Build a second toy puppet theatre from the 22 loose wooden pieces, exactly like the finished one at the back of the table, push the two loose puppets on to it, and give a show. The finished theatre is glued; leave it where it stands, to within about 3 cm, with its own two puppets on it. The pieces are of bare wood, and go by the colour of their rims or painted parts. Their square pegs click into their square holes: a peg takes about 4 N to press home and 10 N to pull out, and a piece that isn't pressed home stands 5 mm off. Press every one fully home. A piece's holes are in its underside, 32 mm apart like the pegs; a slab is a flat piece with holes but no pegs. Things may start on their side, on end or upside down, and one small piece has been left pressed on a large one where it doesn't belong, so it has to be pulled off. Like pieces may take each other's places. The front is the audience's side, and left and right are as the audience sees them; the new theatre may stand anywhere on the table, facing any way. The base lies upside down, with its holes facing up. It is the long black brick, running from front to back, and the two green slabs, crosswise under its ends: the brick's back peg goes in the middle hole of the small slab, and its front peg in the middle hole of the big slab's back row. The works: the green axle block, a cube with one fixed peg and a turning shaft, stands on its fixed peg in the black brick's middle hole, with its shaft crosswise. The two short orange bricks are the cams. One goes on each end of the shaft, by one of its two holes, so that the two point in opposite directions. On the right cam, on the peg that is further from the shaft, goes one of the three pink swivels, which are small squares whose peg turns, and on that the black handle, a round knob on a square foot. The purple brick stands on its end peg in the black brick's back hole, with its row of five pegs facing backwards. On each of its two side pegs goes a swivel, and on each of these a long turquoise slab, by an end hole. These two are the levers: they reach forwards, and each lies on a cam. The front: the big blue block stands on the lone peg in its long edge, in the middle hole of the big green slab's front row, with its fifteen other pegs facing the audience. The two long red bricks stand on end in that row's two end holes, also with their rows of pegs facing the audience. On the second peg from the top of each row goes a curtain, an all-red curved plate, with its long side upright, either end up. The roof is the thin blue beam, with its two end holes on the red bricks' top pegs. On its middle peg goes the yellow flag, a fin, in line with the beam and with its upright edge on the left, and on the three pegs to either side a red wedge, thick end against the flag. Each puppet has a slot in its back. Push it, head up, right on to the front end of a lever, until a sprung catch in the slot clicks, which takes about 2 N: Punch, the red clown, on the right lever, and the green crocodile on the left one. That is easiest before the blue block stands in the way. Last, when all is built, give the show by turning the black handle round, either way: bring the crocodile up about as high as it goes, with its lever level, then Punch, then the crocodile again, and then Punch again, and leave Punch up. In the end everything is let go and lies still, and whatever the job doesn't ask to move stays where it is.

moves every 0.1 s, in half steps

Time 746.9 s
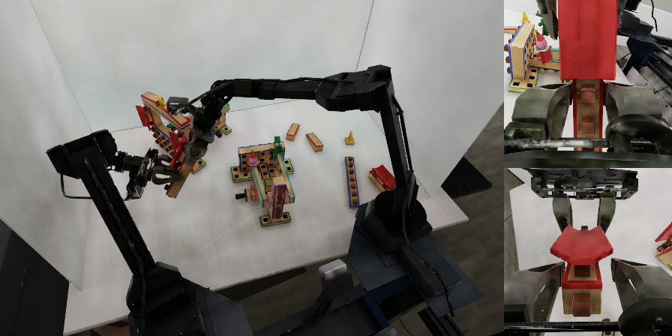C549 R454649389448581474504472404052 L450661384597524494501472404031

R505506490
R503504495
R502502496
hold
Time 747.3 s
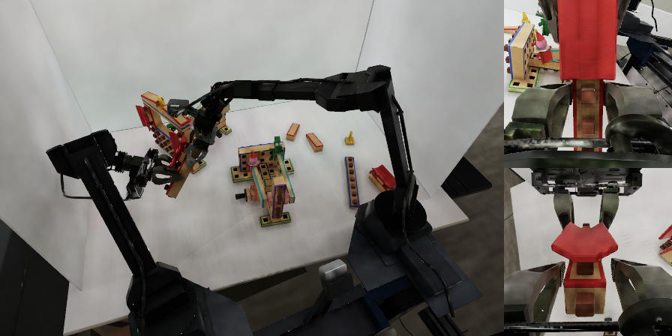C549 R454650389449582474504472404052 L450661384597524494501472404031

hold
hold
R500498500499500498460
R500498500499500498460
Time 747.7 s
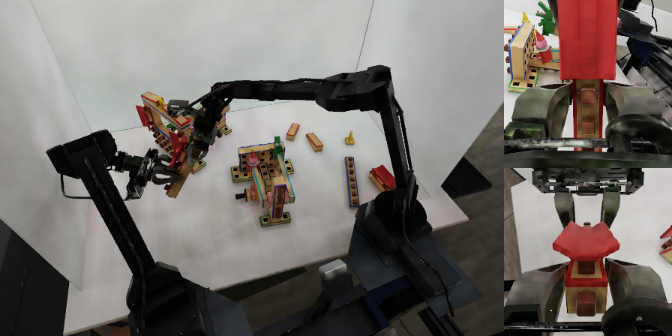C549 R455650388449582473505471404034 L450661384597524494501472404031

R498496501500500500463
R497498505501500502470
R498498504500500500470
R497496503500500500470
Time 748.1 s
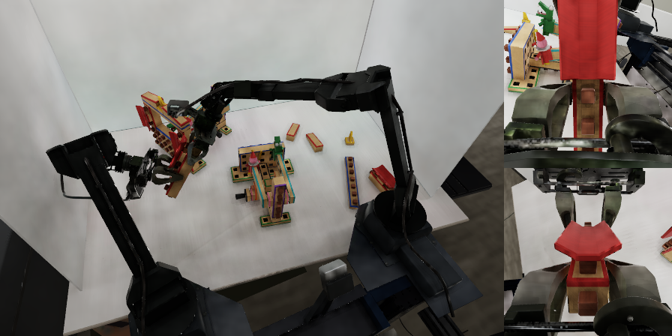C549 R455650388450582473505471404031 L450661384597524494501472404031

R498498504
hold
hold
L500500500500500500514
L500500500500502500513
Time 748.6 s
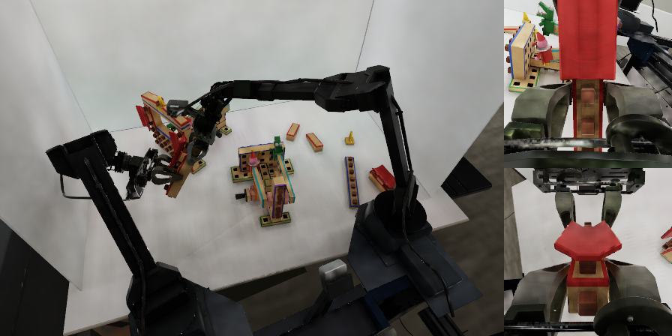C549 R455650388450582473505471404031 L450661384597524494501472404037

L500500500500500500512
hold
hold
R498496501
hold
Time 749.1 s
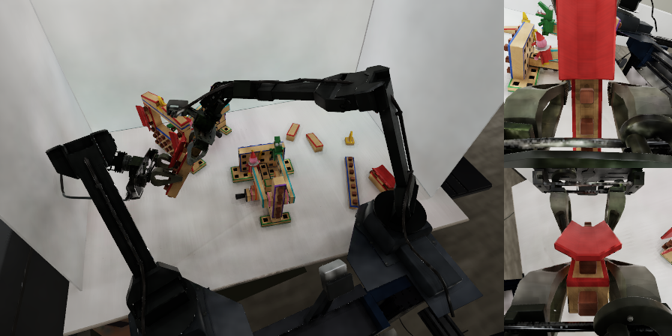C549 R454650388450582473505471404031 L450661384597524494501472404043

hold
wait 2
L476492497500500497500
L454482495
R503502500 L432478498
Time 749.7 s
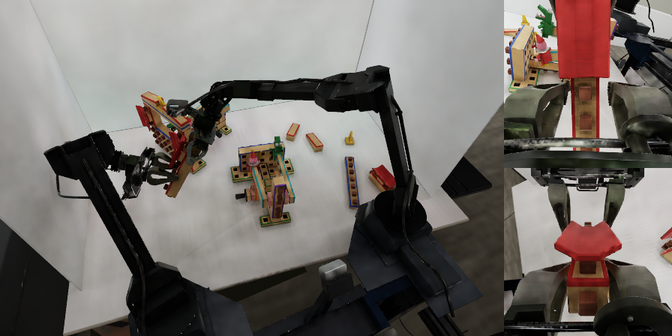C549 R454650388450582473505471404031 L446659383597523493500473404043

R504502499499502498490 L422480501498498504500
R518506508494512487490 L448464495500498516500
R530508516489522475490 L475448487505498527500
R544506539487540461490 L495428475511498538500
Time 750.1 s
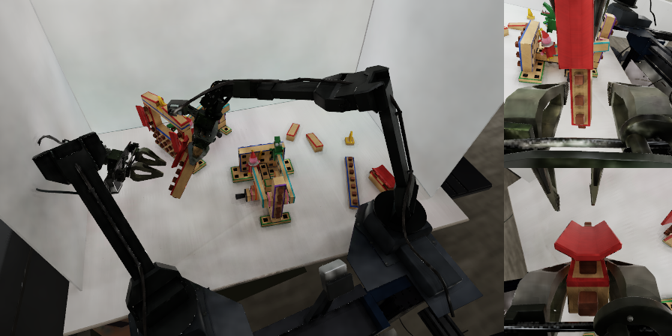C549 R457651389456585473492466406031 L438653382594533495504475403043

R555508558488554449490 L507418462511498543500
R565506579491572444490 L515418447511498549500
R569502589497582442490 L522416436513496552500
R568496592504590446490 L519428431513494555500
